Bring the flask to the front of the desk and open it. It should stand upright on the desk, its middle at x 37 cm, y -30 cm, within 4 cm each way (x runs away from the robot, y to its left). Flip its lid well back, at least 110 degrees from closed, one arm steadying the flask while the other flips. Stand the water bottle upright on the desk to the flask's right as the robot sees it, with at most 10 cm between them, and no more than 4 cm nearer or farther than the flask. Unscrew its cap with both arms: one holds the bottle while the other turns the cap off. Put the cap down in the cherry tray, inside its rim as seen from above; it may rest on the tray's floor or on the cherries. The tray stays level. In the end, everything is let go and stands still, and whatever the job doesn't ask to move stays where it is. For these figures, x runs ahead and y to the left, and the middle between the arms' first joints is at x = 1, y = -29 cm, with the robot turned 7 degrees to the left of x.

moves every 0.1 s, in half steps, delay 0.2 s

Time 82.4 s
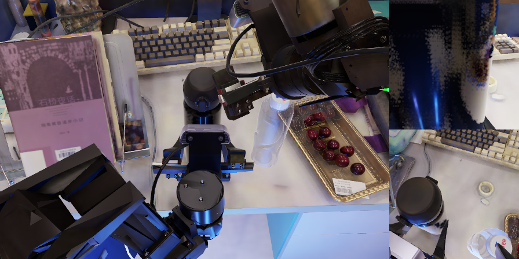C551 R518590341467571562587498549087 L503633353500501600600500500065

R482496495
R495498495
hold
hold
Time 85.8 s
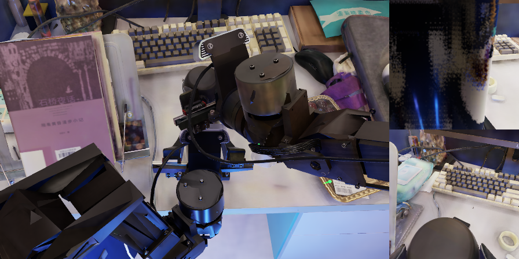C551 R503602351455537581587498549061 L503633353500501600600500500065

R498490498467500503490
R498488498465500505490
R499486496461502506490
R496482497458502508490
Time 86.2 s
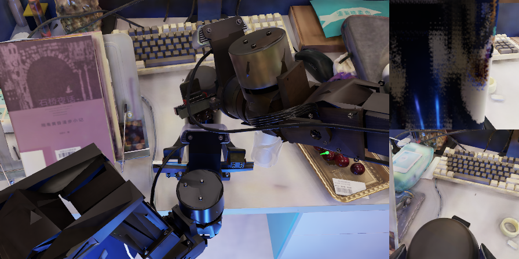C551 R504601351456551574587504549061 L503633353501501600600500499065

R496480497458504510490
R496478497458504510490
R498476500458506510490
R496474499458506510490
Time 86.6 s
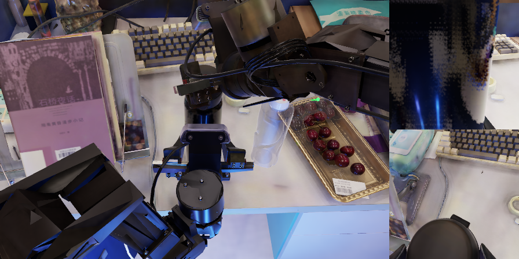C551 R504600351457568559587515547061 L503633353501501600600500499065

R496474499458504510490
R496474499458504508460
R496474499458504508460
R496476497458502508460
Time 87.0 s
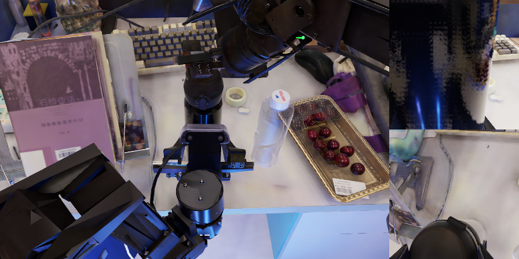C551 R504598352457581540588527539056 L503633353501500600600499499065

R496476499460502508460
R499480496459502506460
R502502484458500500471
R509508483462500496487
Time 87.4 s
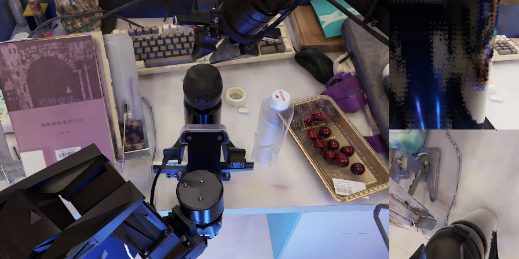C551 R503593355453586522587540530021 L503633353501500600600499499065

R509502481476500496500
R507502479486500496500
R505500482492502497500
R502500488
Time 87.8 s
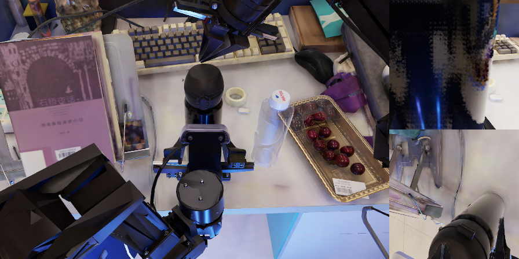C551 R503593355453588507587544522000 L504633353501501600600500499065

R502500488
R504500488
R501500490
R501500494
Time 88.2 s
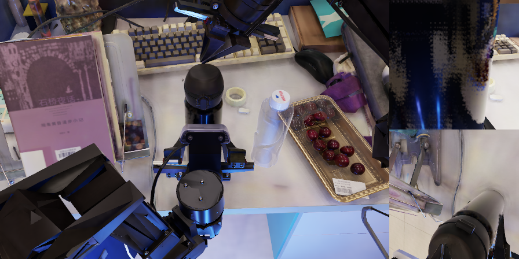C551 R503593354454588506587544522000 L504633353501501600600500499065

hold
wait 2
R501498496510500500540
R501496494522500499540
R500486498540500500540
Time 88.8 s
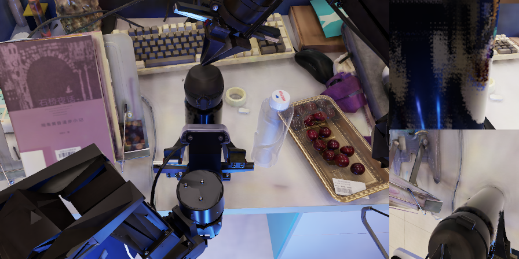C551 R503593353454589505587544521005 L504633353501501600600500499065

R506492501551502498540
R508492503555502496535
R508492503555504494521
R501488506559502499507
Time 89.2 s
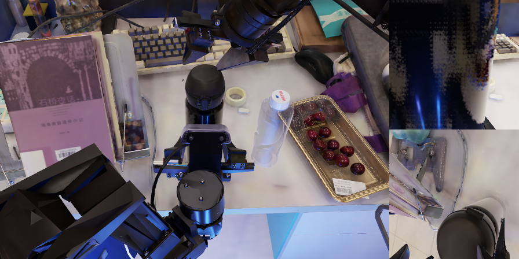C551 R503592349453585524586539532064 L504633353501501600600500499065

R499480508561502501500
R498484512562502503500
R498490512561502501500
R498498514561502501500
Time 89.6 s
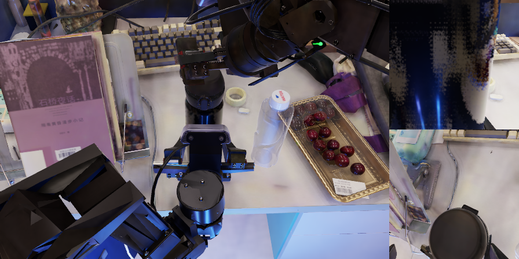C551 R504594347455574549587525542078 L504633353501501600600500499065

R498504516562504503500
R497508518558504503500
R497504518556504504500
R497496518542504504500
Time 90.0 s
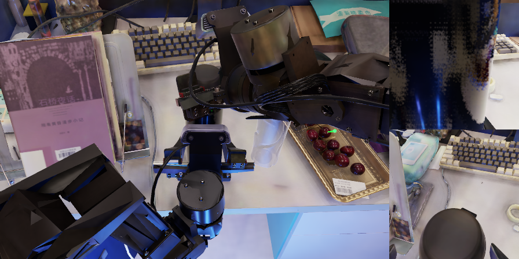C551 R504598347455557568587510549078 L504633353501501600600500499065

R497494518528504504500
R498492516516504504500
R498500512508502501500
R500496510506502501460
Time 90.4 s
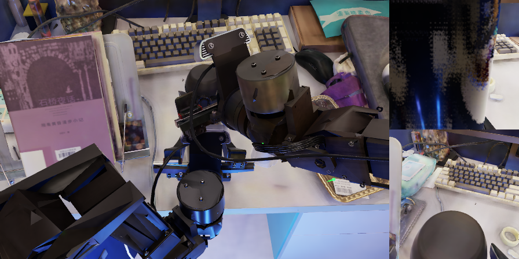C551 R503602350454538580587499550078 L504633353501501600600500499065

R501494508504504503460
R499494504504502503460
R497494504502500502460
R495494503502500502460
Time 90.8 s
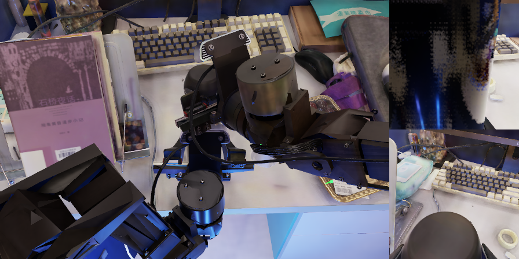C551 R504602351455537581587498549062 L503633353501501600600499499065

R497496504502500502460
R497494504
R498496502
R498496502
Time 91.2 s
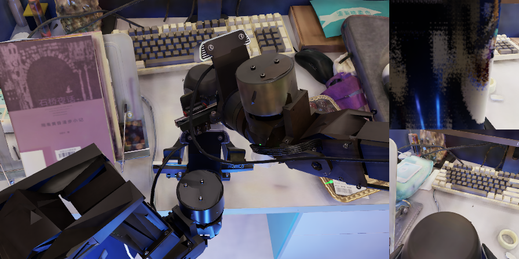C551 R504602351455537581587498549062 L503633353500501600600499500065

R498496502
R500496502
R500496502
R500496500
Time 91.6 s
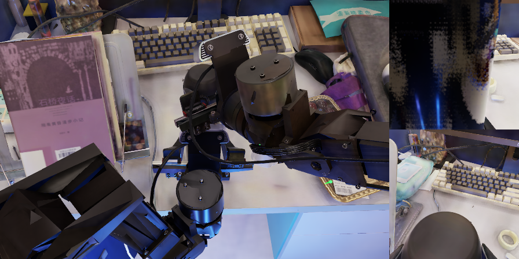C551 R504602351455537581587498549062 L503633353500501600600499500065

R500496500
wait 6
R500496500498500502490
R500496500494500501490
R500494500486500500490
R498494500482500501490
R498492500479502503490
R498490500477502505490
R498488500475502504490
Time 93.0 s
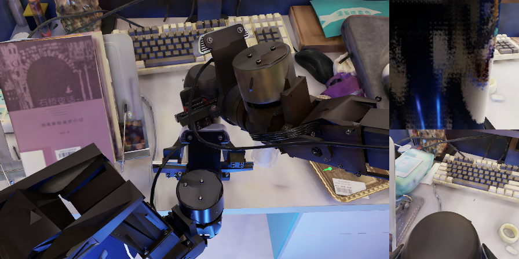C551 R504602351456544578587500549063 L503633353500501600600500500065

R498488500477502507490
R498488500483502508490
R498488500487504506490
R496488501491504507490
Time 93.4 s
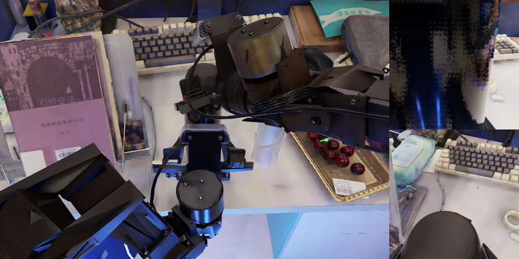C551 R504601351456555571587507549063 L503633353500501600600500500065

R496490501495504505490
R498490502499504508490
R498490502499504508490
R496488501499502508490
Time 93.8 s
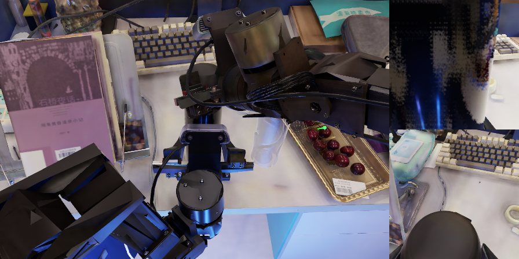C551 R504601350456559568587509548063 L503633353501501600600500499065

R498490502499502508490
R498490502499502506490
R496490501501502506490
R496492501
R498492502
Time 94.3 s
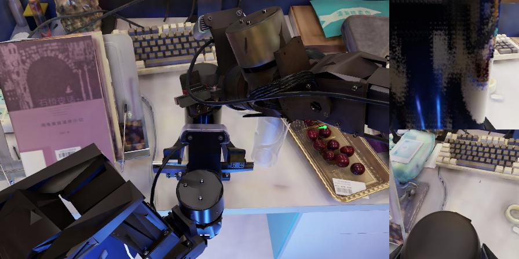C551 R504601350456559568587510548063 L503633353501501600600500499065

R498492502
R498492502
R498490502496500501490
R498488502492500501490
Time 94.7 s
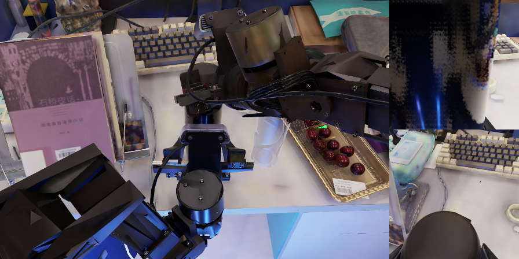C551 R504601351456558568588511547063 L503633353501501600600500499065

R497484504482500501490
R497480506477498503490
R499482506473498502490
R499482506474498500490
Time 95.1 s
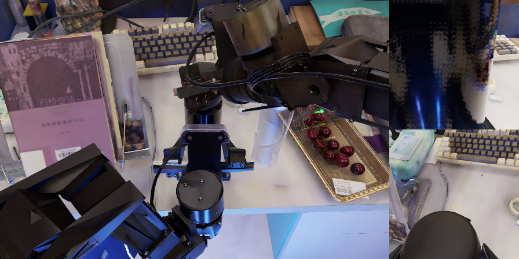C551 R504600351456565563588516545064 L504633353501500600600499499065

R499484506476498500490
R499486504476498500490 L500504500
R499486504473498502490 L500506500
R504492503472498498460
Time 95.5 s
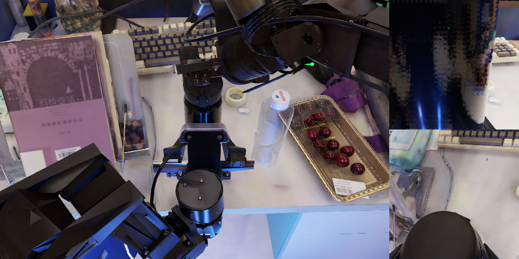C551 R504598351456574552588523541065 L504632353501500600600498499065

R504494503472498498460
R504494503474498498460
R504494503474496498490 L500504498
R503494505472496498490 L500504498
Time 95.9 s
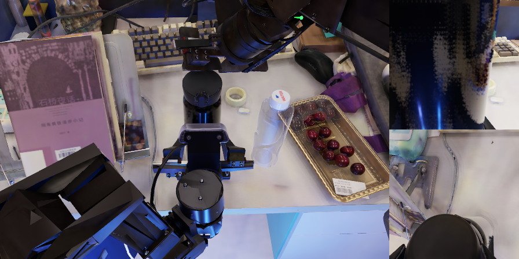C551 R503595352455582536588533534061 L503633353500500600600498500065

R505496505472496500490 L500504498
R508496503472498500490 L502504498
R506496501476496498490 L502504498
R506498501480496499490 L502504498
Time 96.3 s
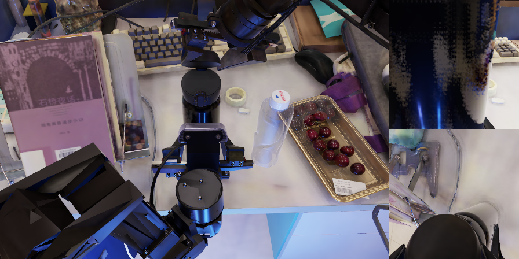C551 R503594353455587520588539527061 L503633353500500600600497500065

R506500499490496499490 L503506496
R507500497 L503506496497502506490
R507500497 L503504496
R507500497 L503506496
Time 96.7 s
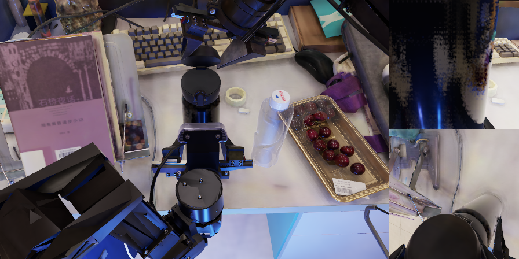C551 R502593354455588511588542523061 L503632353499500600600497501065

R507502497 L502506498
R507502497 L502506498
R505502495 L505506497
R505500495 L503506496
R503500494 L503506496
R503502496 L502506498
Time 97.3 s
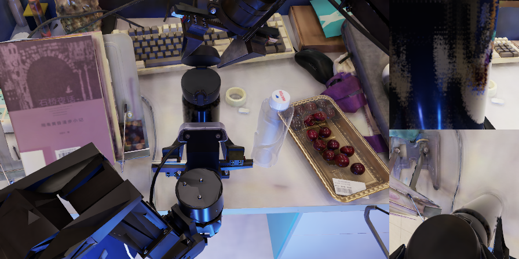C551 R503593354454588511588542523061 L503632353500500600600497500065

R503502496 L502506498
R504502499 L502506498
R504502499500498498514 L502506498
R504502499500498498514 L502506500
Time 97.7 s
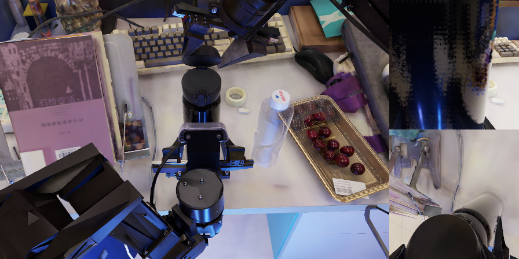C551 R503593354454588511587543523061 L503632353499500600600498501065

R502502500500500498512 L502504500
R503512490492502497500
R503518490491502495500
R503516492493502495500
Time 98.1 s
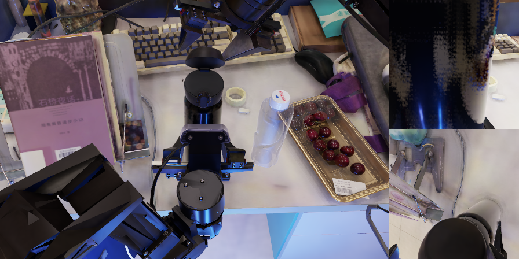C551 R503590355452587514586543526074 L503633352500501600600501500065

R501512496494502497500
R502508500516512504500
R502508502535522511500
R494486513565534522500
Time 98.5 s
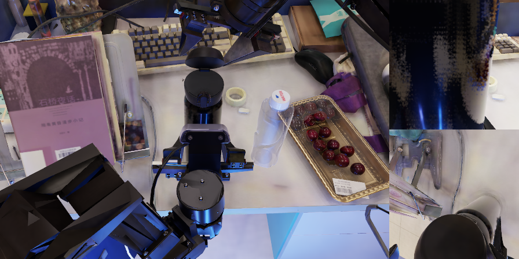C551 R503592354454588511587543525074 L503633352500501600600501500065

R490472525584544531500
R490472527590548534500
R494468529592552534500
R496464528586548533500
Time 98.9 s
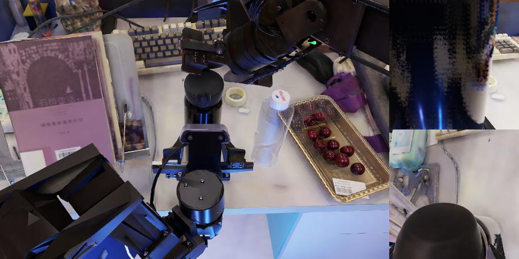C551 R503597351452573549588542523074 L503633352500501600600501500065

R501460522578544532500
R502460516563534528500
R502462510549526522500
R501470506530516515460
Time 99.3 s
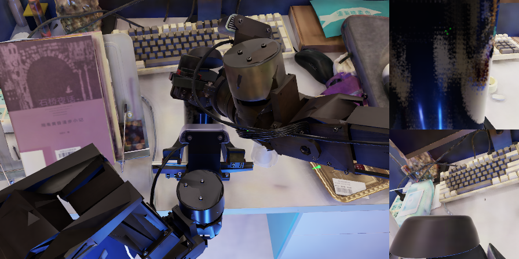C551 R502598355463532587587544521074 L503633352500501600600500500065

R501476504515508508460
R502482502507502505460
R502482502505502505460
R500482502505502505460
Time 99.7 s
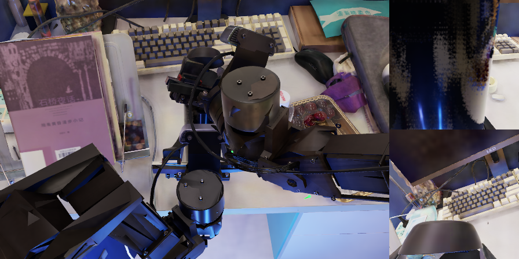C551 R502596356469516594586546521061 L503633352500501600600500500065

R500484502505502505460
R501482506489502504490
R500482510475500504490
R502486514451500505490
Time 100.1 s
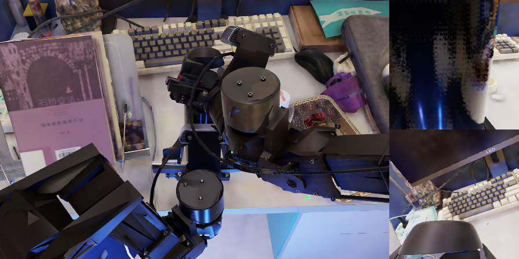C551 R502596356469516594586546520061 L503633353500501600600500500065

R504486517437502505490
R504490517428502505490
R506492517428504505490
R506496515428504505490 L502500498
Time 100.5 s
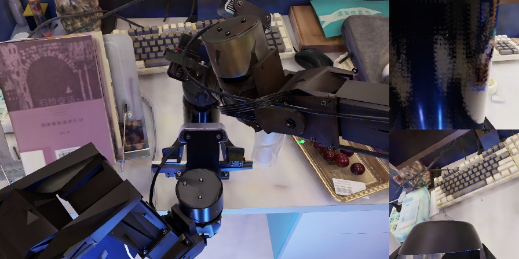C551 R501595358469546583586550504061 L503633353500501600600498500065

R508498515429504503490 L503500496
R508500513433506502490 L503502496
R509502509439506503490 L505502497
R511502508453506501490 L505502497
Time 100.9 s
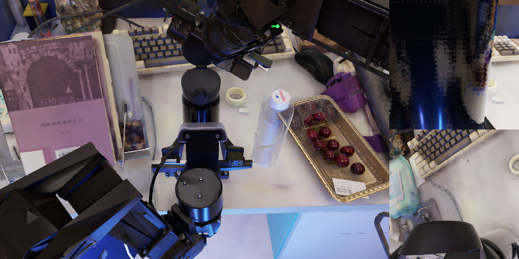C551 R501594361469579553586547480061 L503633353500501600600498500065

R512502504464506501490 L505502497
R510500500480506501524 L503502496
R510500498492506501524 L503502496
R509498495496504499520 L503502496
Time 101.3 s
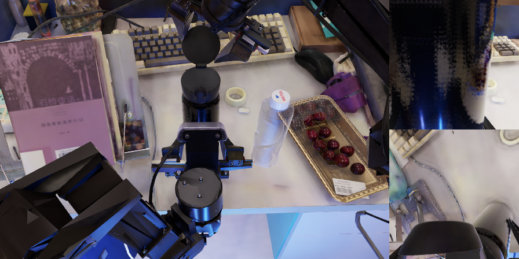C551 R501594363468590530585541468061 L503633353500501600600498500065

R509502491494502497500
R509504491494502497500
R509510491494502497500
R507510493494502497500
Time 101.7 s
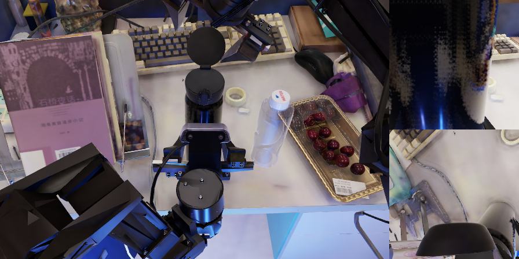C551 R501592364467590530584542466084 L503633353501501600600500499065

R504490486511508494500
R502478474526514488500
R497468467543520482500
R497460469551524481500
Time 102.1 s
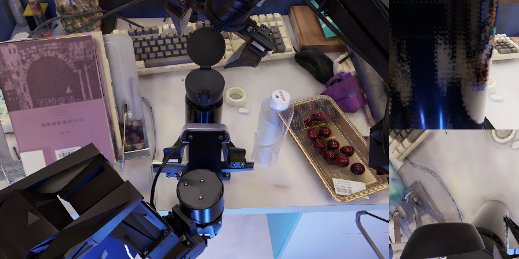C551 R502594362470591529584539464084 L503633353501501600600500499065

R501464478547524483500
R505470482541522486500
R507484495524516491500
R506492501513510496500
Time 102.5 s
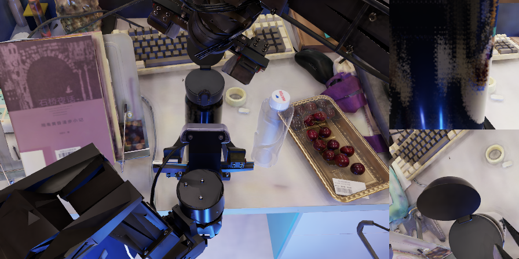C551 R501588354486581557585539466084 L503633353501501600600500499065

R507496505504504499500
R505498505
R506498503
R504498503
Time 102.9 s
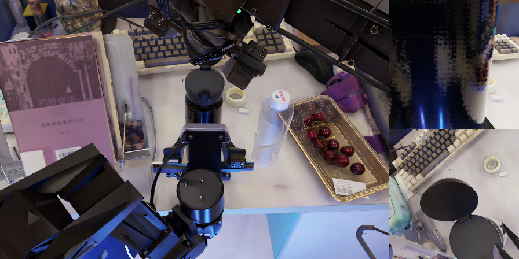C551 R501587354491577563585539464084 L503633353501501600600500499065

R504498503
hold
hold
hold
hold
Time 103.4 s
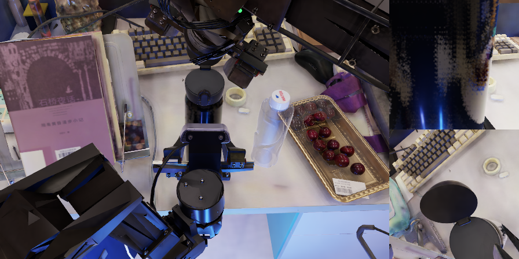C551 R501587354491577564585540464084 L503633353501501600600500499065

hold
L498500500500500500523
L498500500500500500523
L500498502502500498520
L499472506509498491500
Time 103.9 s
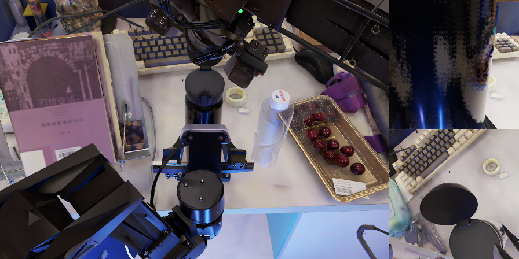C551 R501587354491576564585540464084 L503633353501501600600501499067

L499472506509498491500
L497482504505500495500
L498488502
L500490502
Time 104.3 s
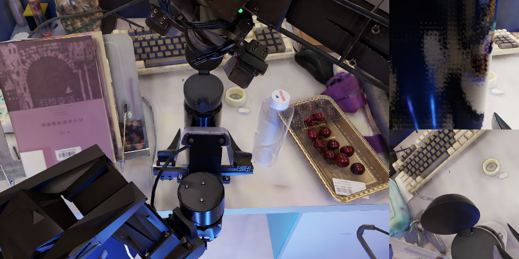C551 R501587354491576564585539464084 L503635352501502600600502499087

L500494500
hold
hold
L501500480
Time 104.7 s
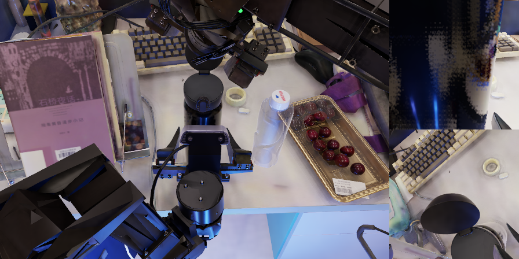C551 R501587354491576564585539464084 L503634353501501600600501499087

L500500460
R519502495497490495495 L503498430
R538504490492478489494 L499496413
R562506481484460483500 L512498407
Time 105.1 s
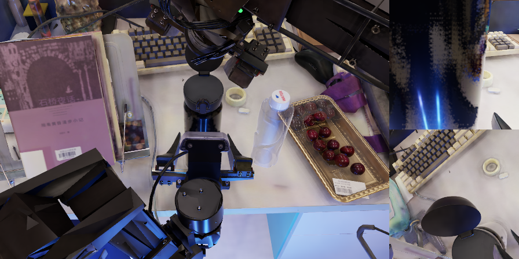C551 R502587354492577564585539465083 L504634347502501600600501498087

R579510475479446479500 L526498409
R581520474476440474500 L549500429
R577526473476438472500 L565502447496500501500
R567540472474436474500 L579506475493502503500
